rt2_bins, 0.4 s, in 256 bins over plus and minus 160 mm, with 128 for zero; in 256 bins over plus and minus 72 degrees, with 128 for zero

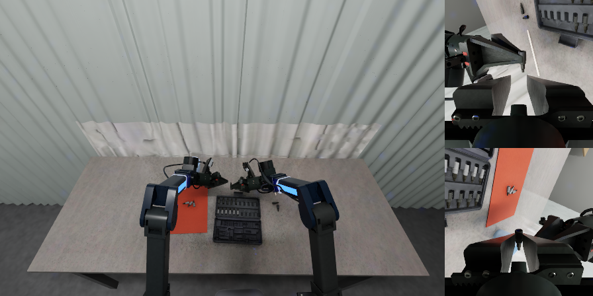R 451 -1 175, 16 86 -48, -28 51 82, 11. L 464 38 200, 16 -87 -46, 29 49 -82, 22. Camera -56 67 1016, 67 -2 -74, -3 -100 0

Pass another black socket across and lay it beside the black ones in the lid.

0 128 128 128 128 128 128 255 128 128 128 128 128 128 188
